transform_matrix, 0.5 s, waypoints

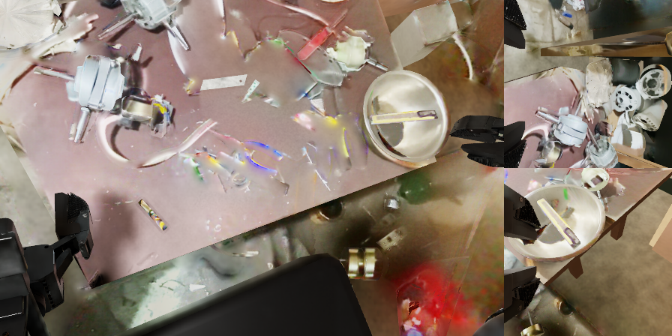R 225 -466 92, 40 26 -88, -70 -54 -47, 33. L 362 218 169, 78 -14 -61, -16 -99 2, 82. Camera 209 140 863, 12 -29 -95, -38 -90 23
right matrix: 0.599 -0.696 0.396 0.225 -0.800 -0.544 0.255 -0.466 0.038 -0.470 -0.882 0.092; gripper: 0.033
left matrix: 0.608 -0.158 0.778 0.362 -0.081 -0.987 -0.137 0.218 0.790 0.021 -0.613 0.169; gripper: 0.082

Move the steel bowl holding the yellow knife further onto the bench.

right matrix: 0.579 -0.723 0.377 0.223 -0.816 -0.510 0.273 -0.474 -0.005 -0.466 -0.885 0.087; gripper: 0.030
